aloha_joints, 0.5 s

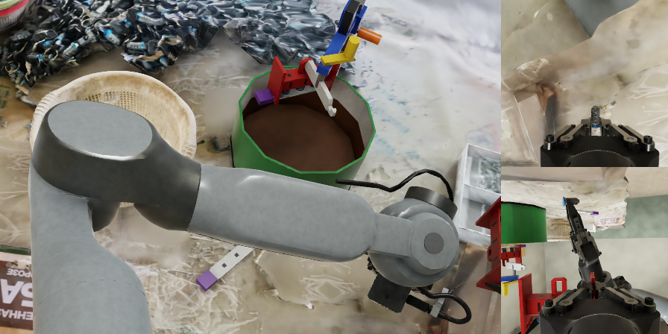R joints 61 -26 -121 99 -112 -27 73, 286 -251 166, 30 95 0, -95 30 0, 5. L joints -18 -81 73 -104 42 -19 61, 348 -184 33, 19 -33 -93, 56 81 -17, 14. Camera 9 197 851, 55 -17 -82, -9 -99 14
[-0.308, -1.422, 1.266, -1.818, 0.728, -0.323, 1.071, 0.15, 1.063, -0.452, -2.119, 1.725, -1.957, -0.480, 1.279, 0.05]

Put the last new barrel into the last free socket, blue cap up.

[-0.299, -1.412, 1.216, -1.834, 0.716, -0.349, 1.114, 0.00, 1.063, -0.452, -2.119, 1.725, -1.957, -0.480, 1.279, 0.00]
